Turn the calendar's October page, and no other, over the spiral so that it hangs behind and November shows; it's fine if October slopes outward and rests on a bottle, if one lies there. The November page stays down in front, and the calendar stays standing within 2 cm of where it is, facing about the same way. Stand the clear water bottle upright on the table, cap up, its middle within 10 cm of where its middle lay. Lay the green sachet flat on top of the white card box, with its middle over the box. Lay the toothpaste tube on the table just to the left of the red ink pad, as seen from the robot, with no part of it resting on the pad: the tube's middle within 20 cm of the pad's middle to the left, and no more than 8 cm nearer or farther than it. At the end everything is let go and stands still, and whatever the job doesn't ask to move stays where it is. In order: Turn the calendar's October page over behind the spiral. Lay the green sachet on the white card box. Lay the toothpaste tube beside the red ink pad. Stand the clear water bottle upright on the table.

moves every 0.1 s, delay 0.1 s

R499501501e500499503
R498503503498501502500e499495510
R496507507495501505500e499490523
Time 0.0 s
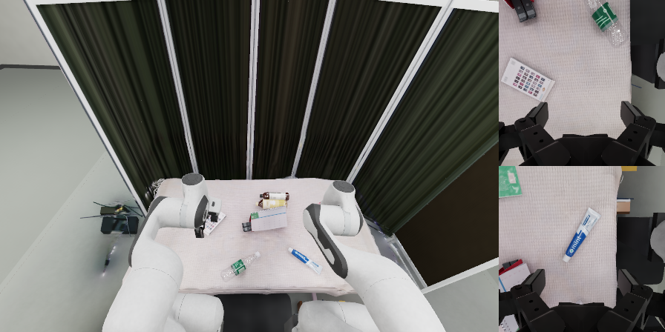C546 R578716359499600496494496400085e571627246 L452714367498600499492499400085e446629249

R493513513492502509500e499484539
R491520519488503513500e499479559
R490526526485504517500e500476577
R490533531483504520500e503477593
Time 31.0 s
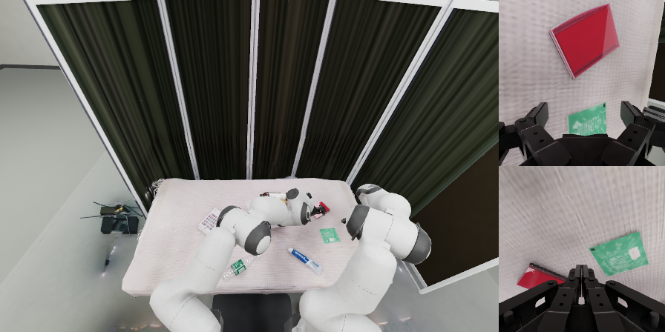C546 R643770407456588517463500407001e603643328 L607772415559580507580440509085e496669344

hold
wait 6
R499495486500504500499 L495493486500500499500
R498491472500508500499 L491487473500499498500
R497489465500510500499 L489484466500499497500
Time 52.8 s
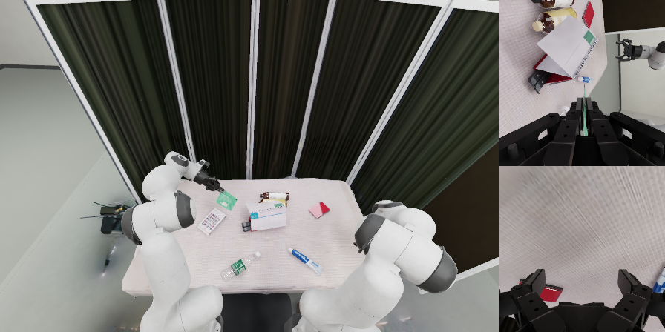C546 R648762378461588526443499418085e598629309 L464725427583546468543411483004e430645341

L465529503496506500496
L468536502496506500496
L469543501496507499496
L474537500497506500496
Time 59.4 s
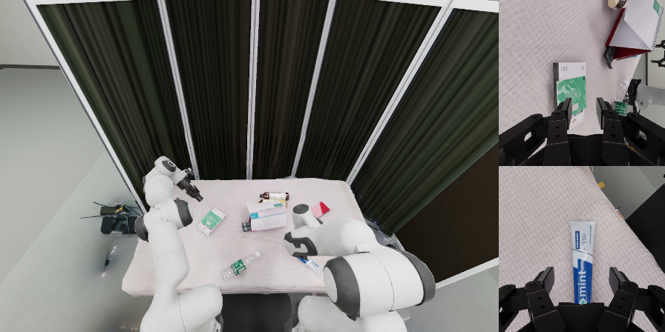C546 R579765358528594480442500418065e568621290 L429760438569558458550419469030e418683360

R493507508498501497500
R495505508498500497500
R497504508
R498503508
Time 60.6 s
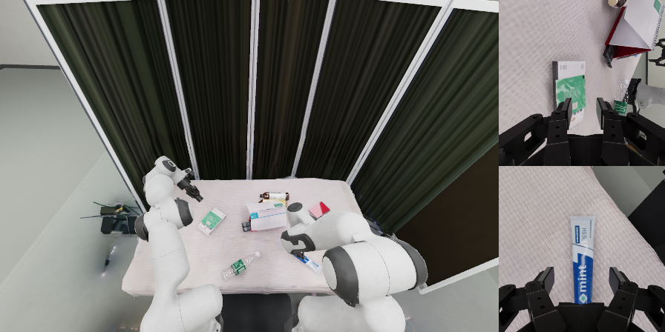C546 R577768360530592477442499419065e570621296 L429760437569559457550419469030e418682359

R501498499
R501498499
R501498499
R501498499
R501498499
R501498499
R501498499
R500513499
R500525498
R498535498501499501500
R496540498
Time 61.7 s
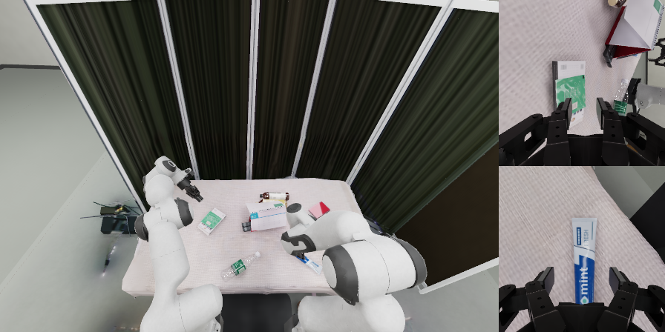C546 R578770360533592478443501418065e570622298 L429760437569558457550419469030e418682359

R496534499500500503500
R497530500500501504500
R498526503500501504500
R498524505501501503500
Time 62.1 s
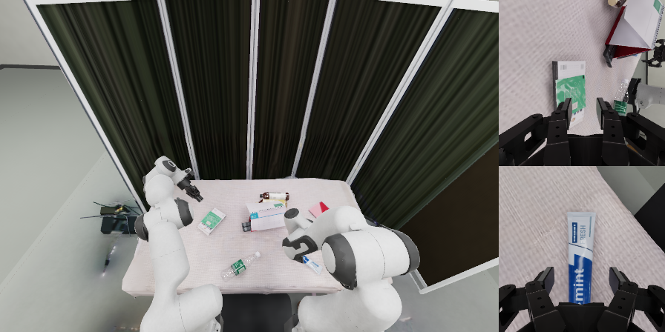C546 R577777358533592478444500417065e572624305 L429760437569559457550419469030e418682359

R498523506501501503500
R498522505501501503500
R497521505501501504500
R497521505501501504500
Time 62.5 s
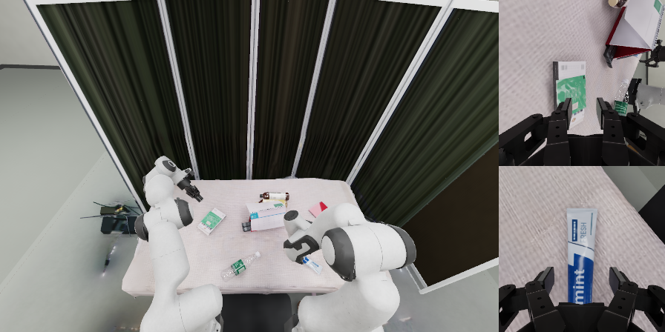C546 R577780359534592478444501417065e574625309 L429760437569559458550419469030e418682359

R497520505501501504500
R497518505500501503500
R496515504500501503500
R496512504501501503500
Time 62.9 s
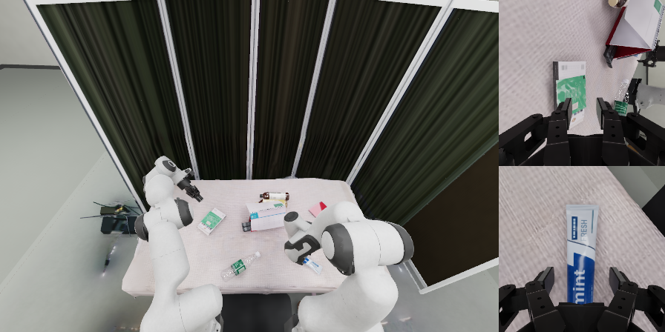C546 R578783359533592478444501417065e575626312 L429760437569559458550419469030e418682359

R496510504501501503500
R497509504501501503500
R497509504501501503500
R497509503501501503500
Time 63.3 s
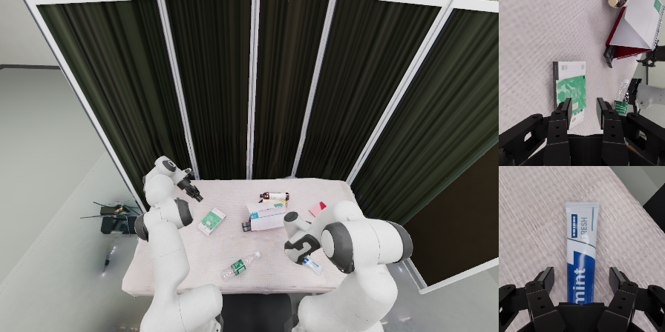C546 R577784359532592478444501417065e575627313 L429760437569559458550419469030e418682359

R498507502
R499504501
hold
hold
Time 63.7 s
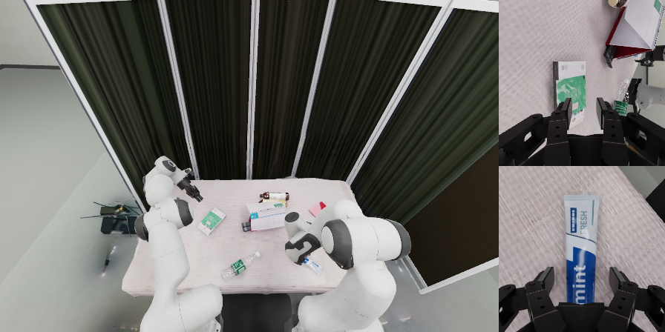C546 R576786360530593478443499418065e576628315 L429760437569559458550419469030e418682359

hold
hold
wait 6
R500498500500500500460
R500498500500500500460
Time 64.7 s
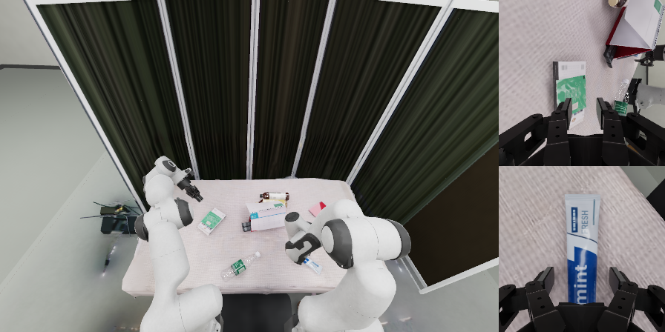C546 R577786360530593478443500418061e576628315 L429760437569559458550419469030e418682359

R500498500500500500460
R500497499500500500460
R499497499500500500460
R499496499499500500466
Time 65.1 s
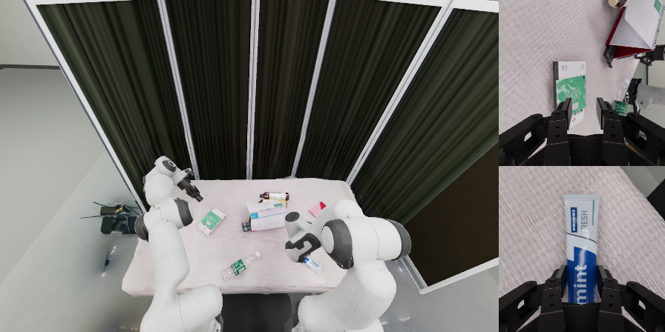C546 R577786360530593479443500418034e576628315 L429760437569559458550419469030e418682359

R501479509499503500466
R503461519499506500466
R506460532499510499490
R508464542499513499490
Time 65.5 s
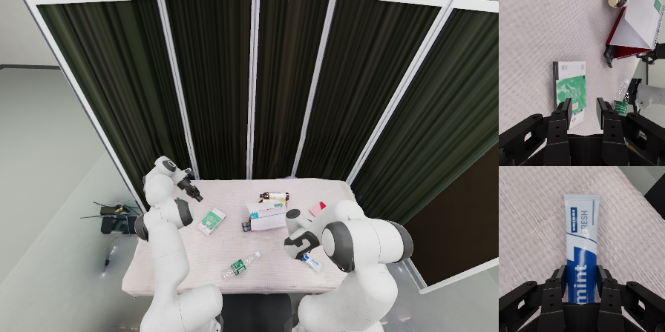C546 R577780365529593478438501422034e575627313 L429760437569559458550419469030e418682359

R507475545498515500490
R504488533496512501490
R503497533495513502490
R502504535495514502490
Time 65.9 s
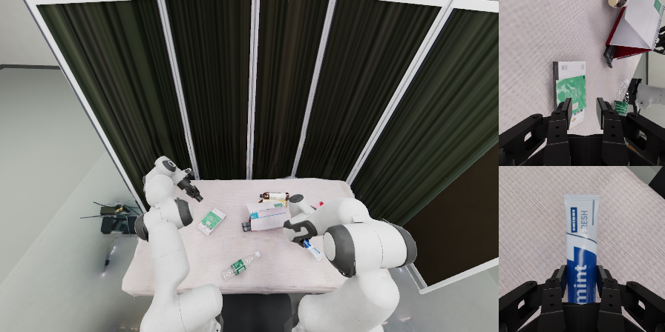C546 R580771377528593477429504430034e576626312 L429760437569559458550419469030e418682359

R502507542495517502490
R501508535495515502490
R501509538495516502490
R500510540495517502490
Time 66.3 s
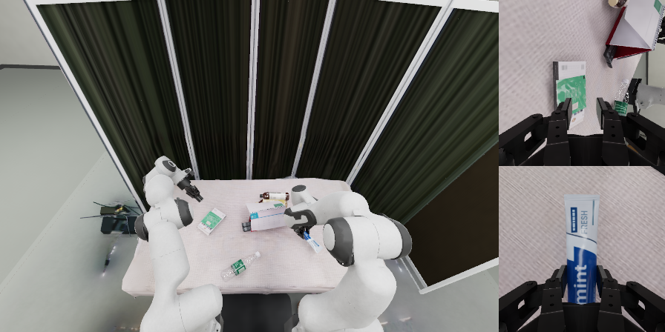C546 R582771388524594474420503440034e578630319 L429760437569559458550419469030e418682359

R501509545495519502490
R499509537495515502490
R499509539495515502490
R498510540495517502490
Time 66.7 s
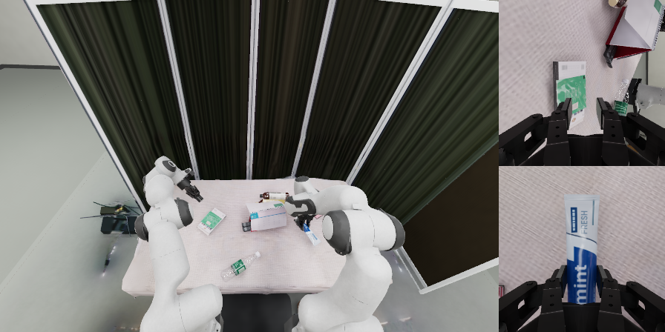C546 R585771400519594471412502452034e581635327 L429760437569559458550419469030e418682359

R498509545495518502490
R497509537496515501490
R497510540496515501490
R496511541495516501490
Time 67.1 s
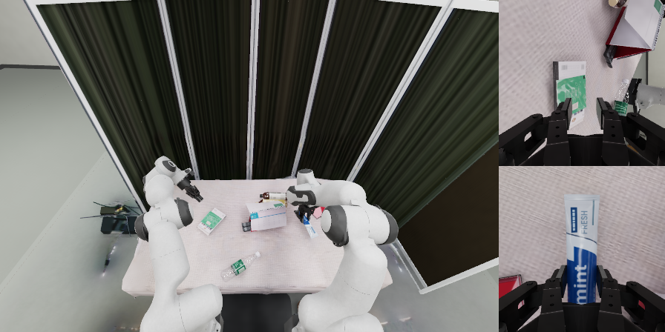C546 R587771411513594468406502466034e583642334 L429760437569559458550419469030e418682359

R496510546495518501490
R495510539495514502490
R496514541496515502490
R496517542496516502490
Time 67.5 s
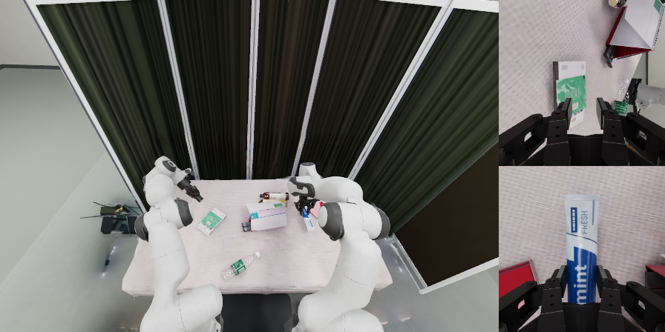C546 R588771423508594467402501480034e585649341 L429760437569559458550419469030e418682359

R496519544496517501490
R495518538496514501490
R493523531496511501490
R491526524496508502490
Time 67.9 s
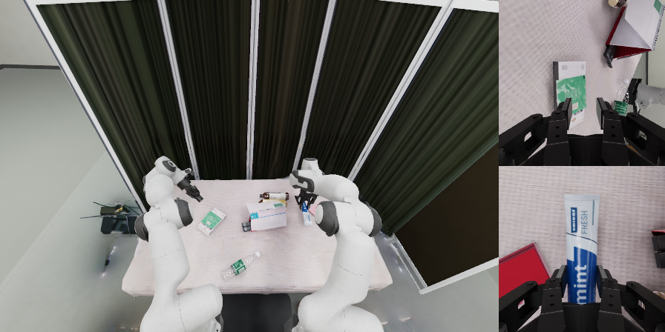C546 R591774433503594466400501494034e586659348 L429760437569559458550419469030e418682359

R490527518496506502490
R490525515496505501490
R490521512496504501490
R490517510496504501490
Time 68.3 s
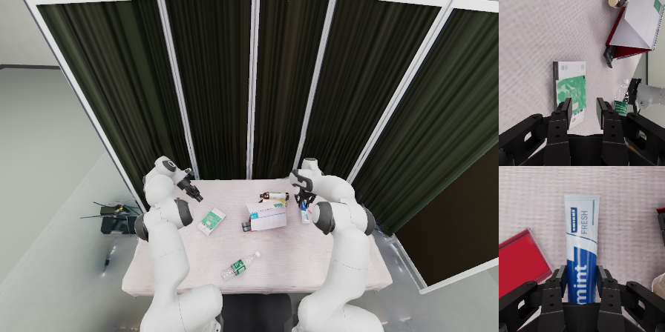C546 R591780438501594465400501499034e586666352 L429760437569559458550419469030e418682359

R490515508496503501490
R490514507496503501490
R490514507496503501490
R490514506497503501490
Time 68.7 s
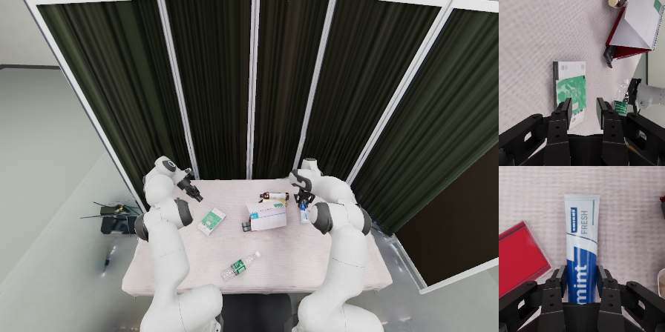C546 R591783440500594465400501501034e586670354 L429760437569559458550419469030e418682359

R490512505497502501490
R490510503497502501490
R490507501497501501490
R489506500496501501490
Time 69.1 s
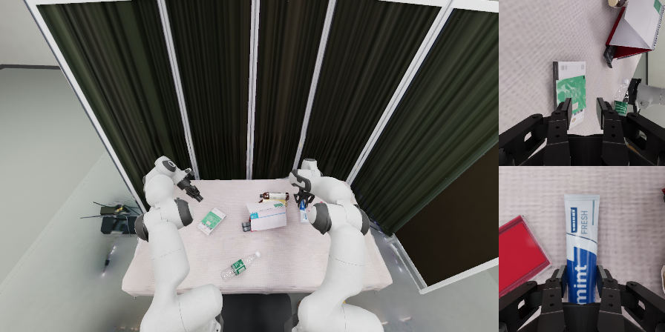C546 R591784441500594465400501502034e586673355 L429760437569559458550419469030e418682359

R489505500496501501490
R489506500497501501490
R491506501
R494505501
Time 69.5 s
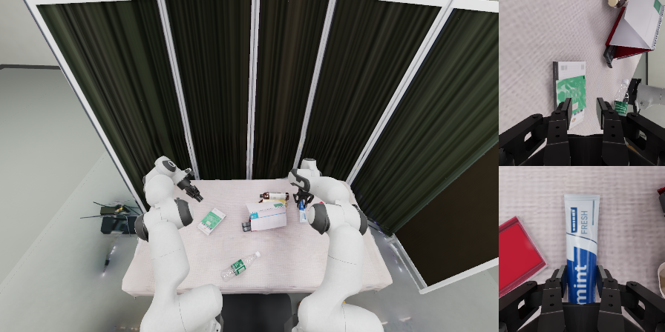C546 R589785441499593463400500503034e585674356 L429760437569559458550419469030e418682359

R498502500
hold
R502499500
R502499499
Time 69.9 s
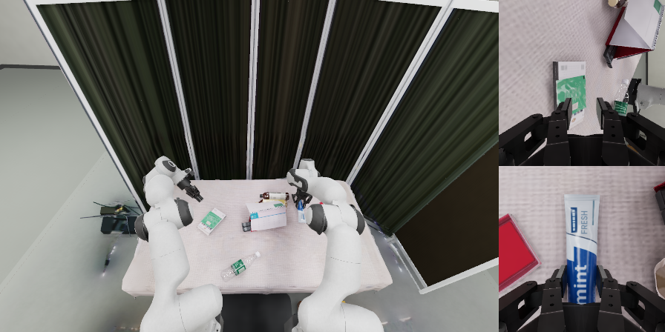C546 R588786441499593463400500503034e584676356 L429760437569559458550419469030e418682359

hold
hold
hold
R500499499500500501514 L506489493501502503540
R500499499500500501510 L512477485502504506540
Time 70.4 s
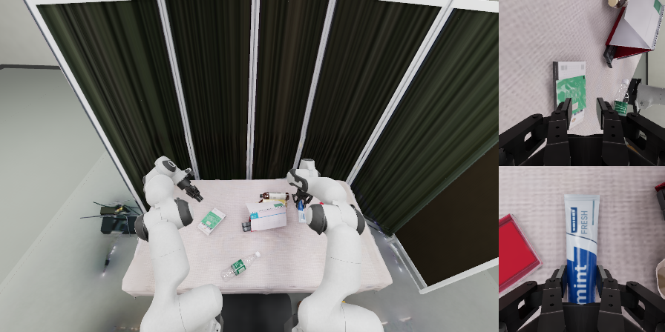C546 R589786441499593463400500503034e584676356 L430760437569559458550419469034e419680359

R500499499500500501510 L518466477503506509540
L517466474503507510540
R499496499 L518463466503508512533
R499494499 L517465459503508513524
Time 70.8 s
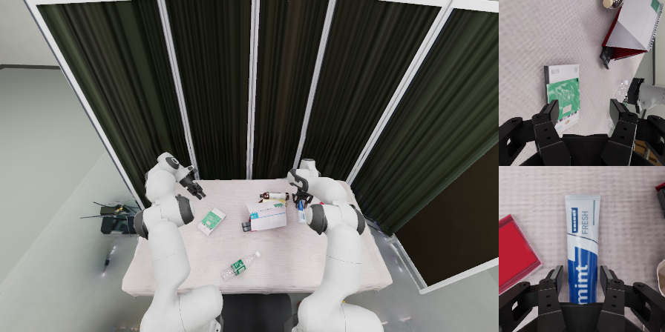C546 R589786441499593463400500504044e584676356 L435752436564564458553423464070e423670356

R499492499 L518466454503508513515
R499492499 L513473457503507511507
R499480499 L514477453503507511500
R499468498 L516481450503507512500
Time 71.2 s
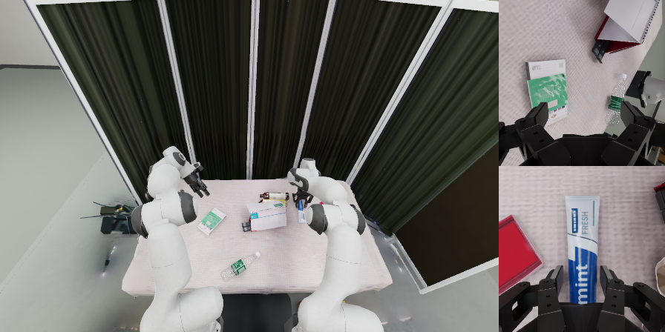C546 R589784442498593463400500504044e584674356 L442743430556571457557430458085e429654349

R499458498 L519482446504508513500
R499463498 L515485452503507511500
R499461497 L517488450504507511500
R499460496 L518492448504507512500
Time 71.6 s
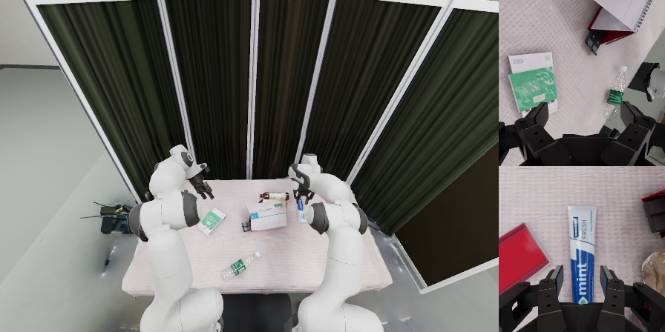C546 R589773442498593463400500505044e584670354 L449738421547577456560436452085e436643341

R498458495 L520495444504507513500
R499465496 L516496450503506511500
R499477496 L518497449504505512500
R499490497 L519498449504505513500
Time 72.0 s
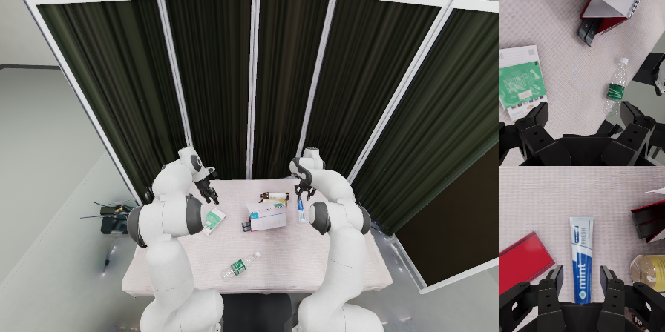C546 R589762442498593463400500505044e583666352 L456737412537582457562443446085e442634331

R499498496 L522500446504505514500
R499502496 L517499452504505512500
R499502496 L517499452504505512500
R499502496 L517499451505505512500
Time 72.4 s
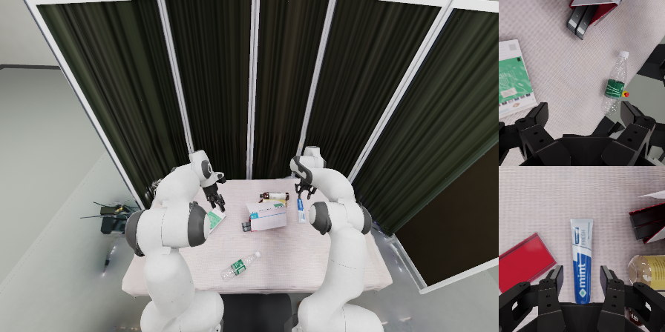C546 R589762442498593463400500505044e583665352 L465737402527586458564451441085e446628321

R499502497 L519500448505506513500
R499501498 L514500454504505512500
L515500454505505512500
L515501453505505512500
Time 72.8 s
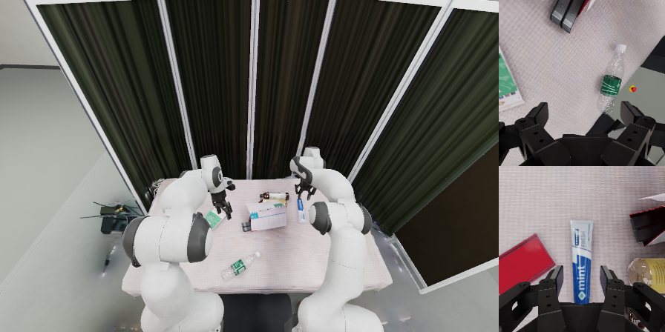C546 R589762441498593462400499503044e583665352 L473736392518590459564458436085e450624312

L517501451506505513500
L511501457505505511500
L512502456506505512500
L512502456506505512500
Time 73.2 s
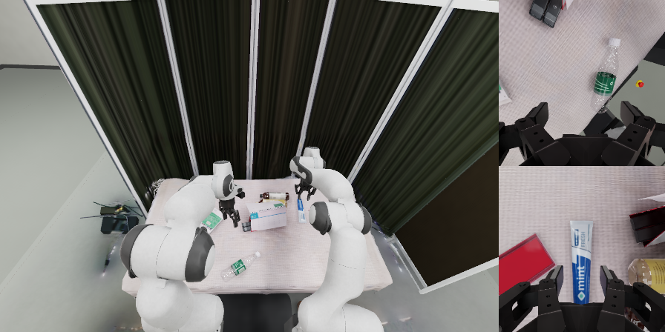C546 R588762441498593462400499503044e583665352 L481736382508592462564466431085e453622303

L515504453506506513500
L510503460506505511500
L510508460506505512500
L509512460506505512500
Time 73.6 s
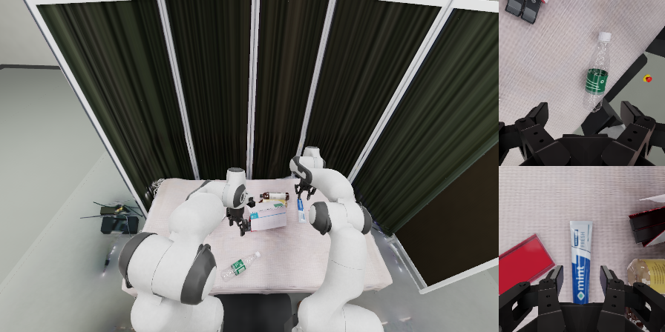C546 R588762441498593462400499503044e583664352 L489737373498594465562475426085e455621295

L511517458506505513500
L507515465506505511500
L504523468506505511500
L501529472507505512500
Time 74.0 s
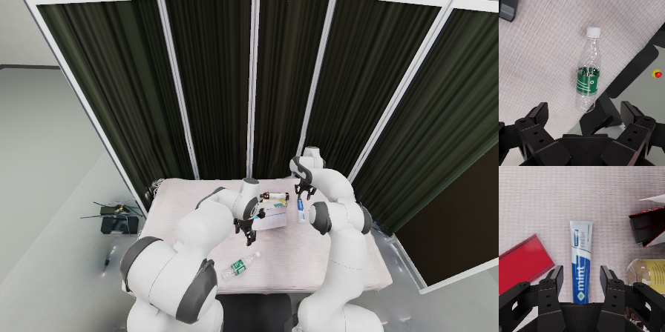C546 R588762441498593462400499503044e583664352 L496741363487594470560483422085e457620291

L501535473506505512500
L499532477505505511500
L498533482504504509500
L495531487503503507500
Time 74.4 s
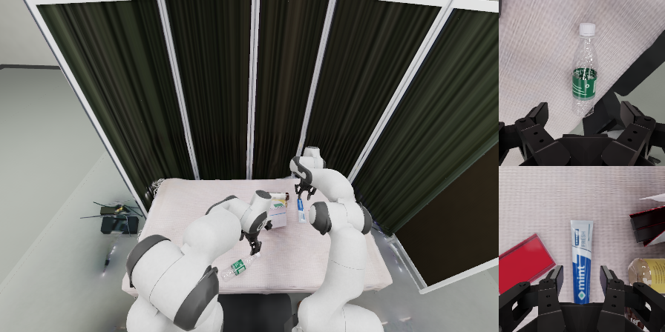C546 R589762441498593463400499503044e583664352 L499749357478594475557492418085e458621291

L494530490503502506500
L493527491502502506500
L492524492502502506500
L493520493502502505500
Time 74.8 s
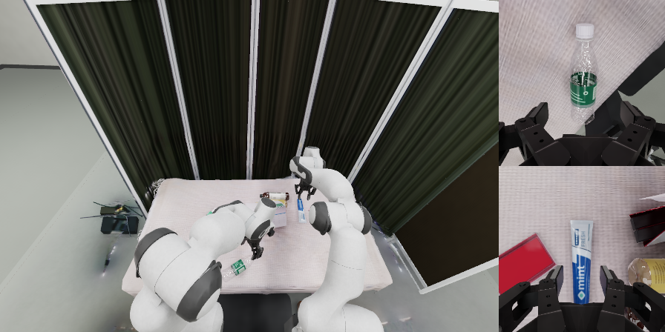C546 R589762441498593463400499503044e583664352 L500755355474594477556496417085e460621295

L492518493502502504500
L492516493502502504500
L491515493502501504500
L491515493502501504500
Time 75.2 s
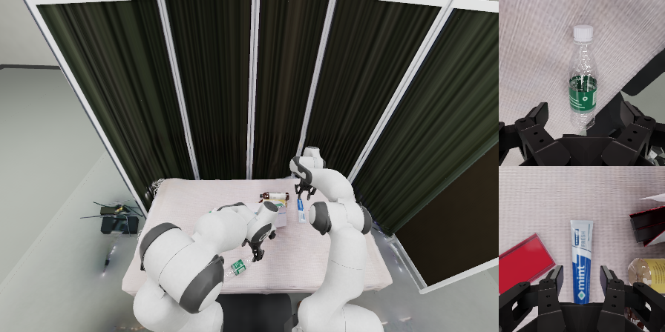C546 R589762441498593463400499503044e583664352 L501759355472594478555497417085e461622298

L491513493501501504500
L491511494501501504500
L490508494501501503500
L491507495501501503500
